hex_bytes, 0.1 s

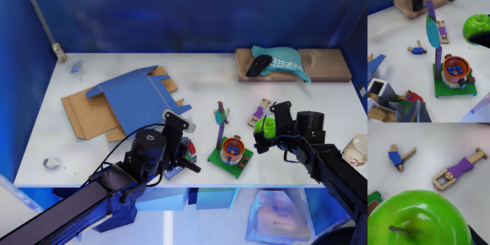R 254 735 479, -29 63 72, 93 1 37, 78. L 5 631 381, 53 47 71, 81 -1 -59, 0. Camera 854, 0 82 57, 100 0 0

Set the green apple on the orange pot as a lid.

80A7497DD87B7FE796908800800800800800800FFF
